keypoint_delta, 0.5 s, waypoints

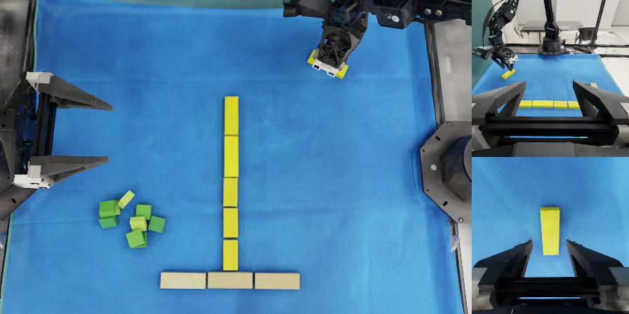R 214 755 396, 0 100 0, 46 0 89, 47. L -173 523 159, 99 10 0, 0 -1 -100, 67. Camera 801, 2 97 23, 100 -2 0

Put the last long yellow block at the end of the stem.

R501533502498500495502500503 L500500500500500495500500504
